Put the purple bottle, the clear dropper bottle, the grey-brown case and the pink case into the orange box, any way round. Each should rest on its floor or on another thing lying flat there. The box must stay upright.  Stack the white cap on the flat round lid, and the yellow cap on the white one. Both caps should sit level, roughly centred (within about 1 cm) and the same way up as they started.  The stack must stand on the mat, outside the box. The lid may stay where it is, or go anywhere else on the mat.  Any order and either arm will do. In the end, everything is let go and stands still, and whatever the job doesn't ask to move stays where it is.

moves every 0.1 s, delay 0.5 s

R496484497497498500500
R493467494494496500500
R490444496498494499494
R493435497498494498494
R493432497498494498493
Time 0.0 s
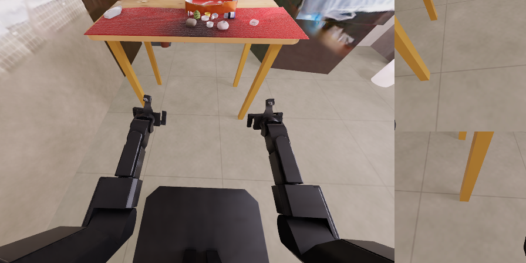C560 R580625346514552585599485493099e581604228 L447625354498550587599515493099e432605236

R491432498499494499500
R491435496498493499495
R492436495497493498500
R494436495498494498494
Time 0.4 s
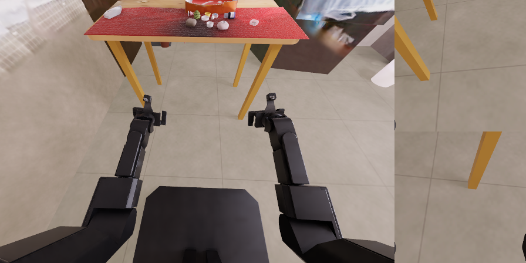C560 R576617343508562578599487500095e582604230 L447625354498550587599515493099e432605236

R492436496498494498500
R491439495497494498494e599414551
R496440493497493493500
R501443489495493489494
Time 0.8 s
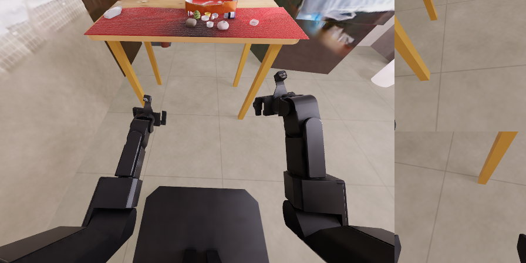C560 R571595340500570571599489511088e588599239 L447625354498550587599515493099e432605236

R490444489496491494500e544389538
R487447489495491496500
R495448490495494495500
R494447492495495497500e508420511
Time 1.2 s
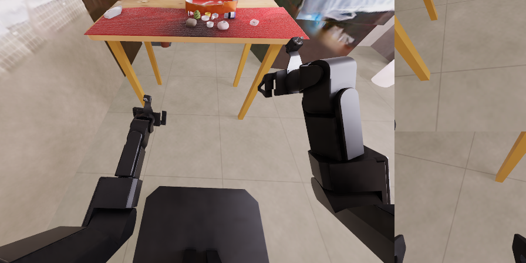C560 R566572338490575565598497518081e607581255 L447625354498550587599515493099e432605236

R495446492496495497500
R497446493496495497500
R496449494494496498500
R499447498495498498500
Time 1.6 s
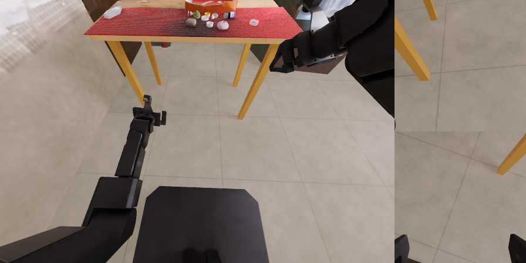C560 R562551334486582555595496530076e628538268 L447625354498550587599515493099e432605236

R497446498495498499500
R499468502
R500488505
R500505503e498496501
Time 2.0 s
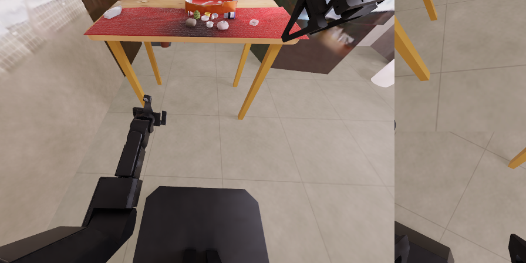C560 R556530329481588544591499541076e629510271 L447625354498550587599515493099e432605236

R499505502
R500502501
R500498501
R499498501
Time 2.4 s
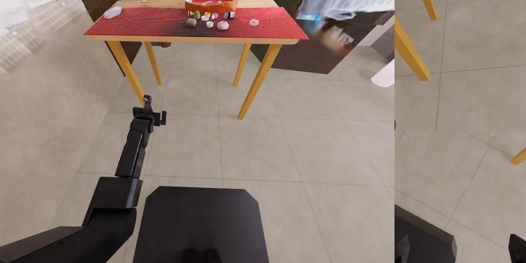C560 R555512327480590540590501544076e627491268 L447625354498550587599515493099e432605236

hold
hold
hold
hold
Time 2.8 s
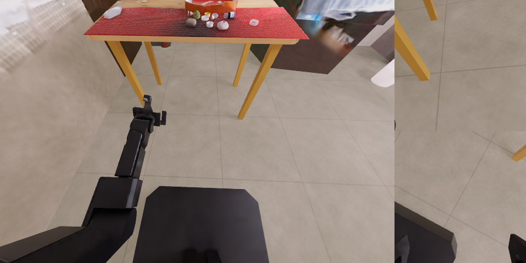C560 R555514327481590538590501544076e627490268 L447625354498550587599515493099e432605236

hold
B505501501
B510502501
B515502501
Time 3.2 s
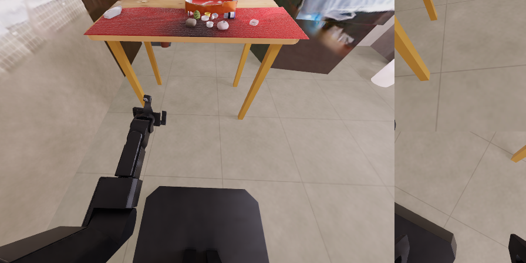C560 R555514328481590538590500544076e627490268 L447625354498550587599515493099e432605236

B518503501
B519504500
B520505500
B520505500
B520505501
B520505501
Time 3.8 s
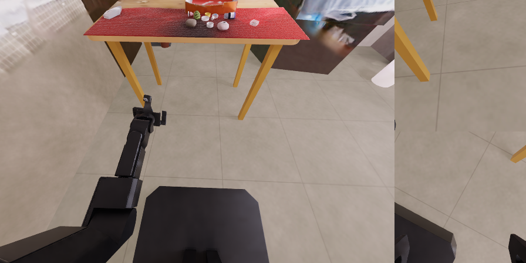C560 R555514328481590538590500544076e627490269 L447625355498550587599515493099e432605237

B520504500
B520504500
B519504500
B519505500
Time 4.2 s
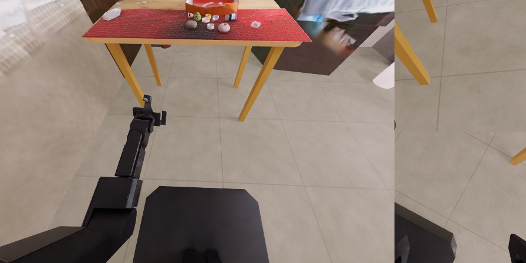C560 R552516331480590538589500545076e625492273 L443626355497550587599515495099e431607237

B519505500
B520505500
B520505500
B520505500
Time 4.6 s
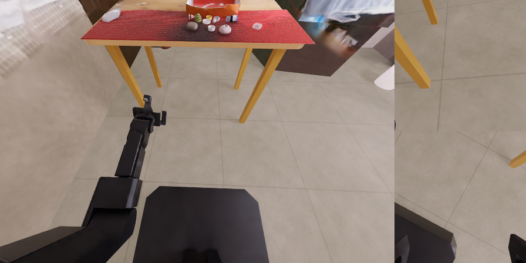C560 R555512329480590538589500545076e628488271 L447623354497550587599515495099e434603235

B520505500
B520505500
B520504500
B520504500
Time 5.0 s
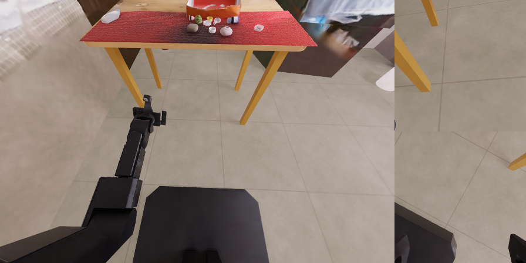C560 R552515329481590538590500544076e625491270 L444626355498550587599515494099e430606237

B520504500
B519505500
B519505500
B519505500
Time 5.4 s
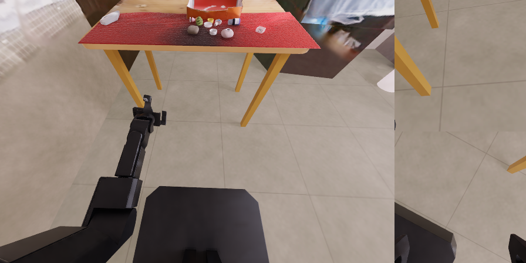C560 R553510327481590538589500545076e626486268 L445621352497550587599515495099e432601233

B520505500
B520505500
B520505500
B520504501
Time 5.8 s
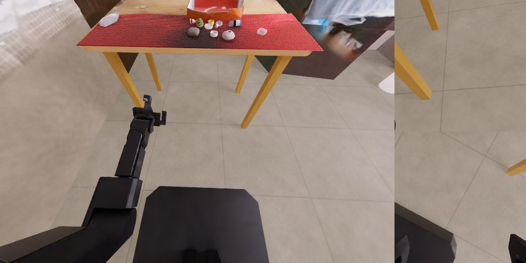C560 R553516330481590538589500545076e626492272 L445626355497550587599515495099e432607237

B520504500
B520504500
B520505500
B520505500
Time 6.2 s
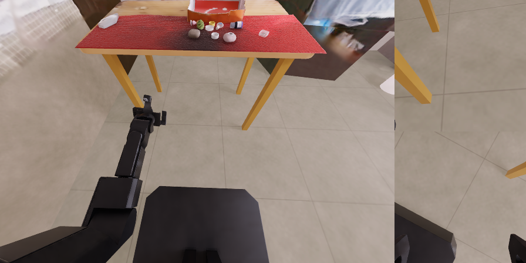C560 R555514329481590538589500545076e627490270 L446625354497550587599515495099e433605235

B519505500
B519505500
B519505500
B520505500
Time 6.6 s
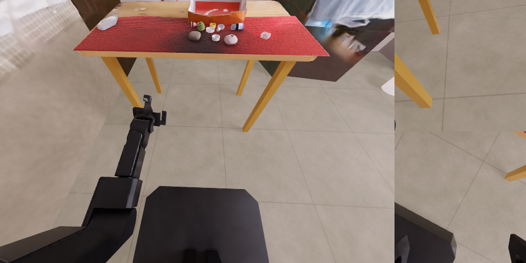C560 R554514333481590538589500545076e627490275 L446625358497550587599515495099e433605240

B520504500
B520504500
B520504500
B520505500
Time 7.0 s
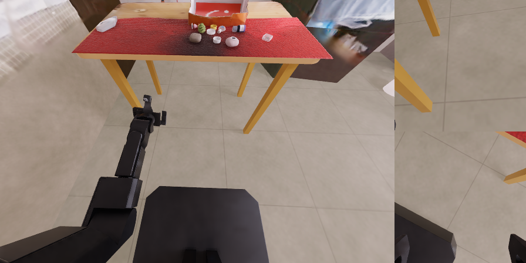C560 R554516330480590538589500545076e627492272 L446626354497550587599515495099e433607236

B520505500
B520505500
B520505500
B519505500
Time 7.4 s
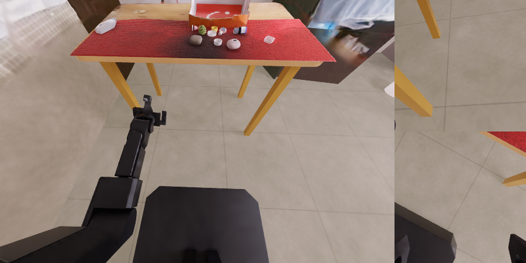C560 R555517329481590538590500544076e627493270 L447628355498550587599515494099e433608237

B519505500
B519505500
B520504500
B520504500
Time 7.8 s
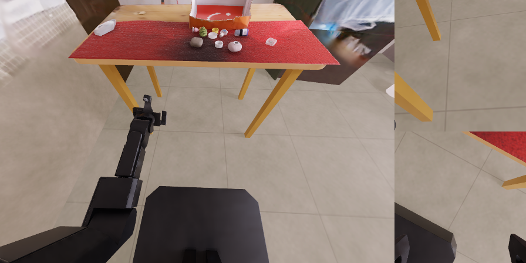C559 R553515331481590538589500545076e625491272 L444626356497550587599515495099e431606238

B520504500
B520505500
B520505500
B520505500
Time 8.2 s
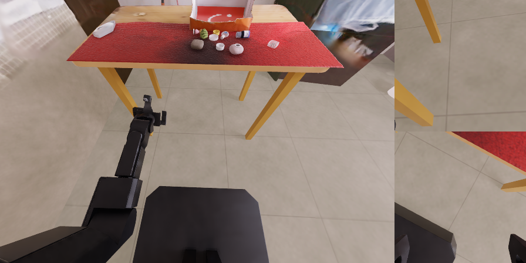C560 R550512330480590538589500545076e623488272 L441623355497550587599515495099e429603237

B520505500
B519504500
B519504500
B519504500
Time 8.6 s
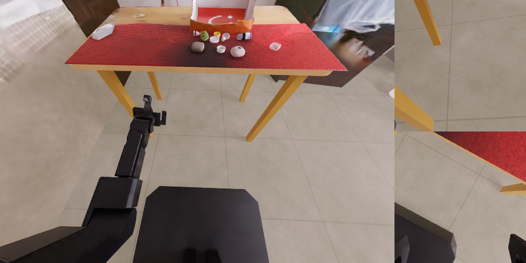C560 R555516335481590538589500545076e627492276 L446627360497550587599515495099e433607241

B520505500
B520505500
B520505500
B520505500
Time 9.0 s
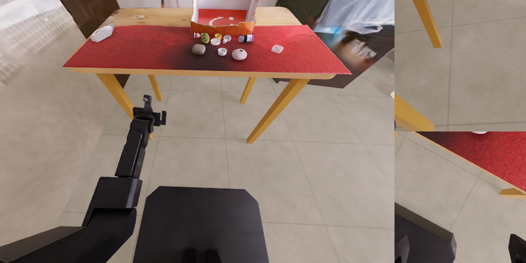C559 R555510329481590538590500544076e627485270 L447620356498550587599515494099e433601238

B520505500
B520505500
B520505500
B520505500
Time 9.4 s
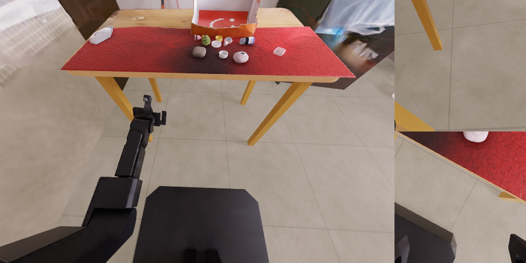C560 R550516327480590538589500546076e624492270 L441627350496550587599515496099e430607232

B519504500
B519504500
B519504500
B519505500
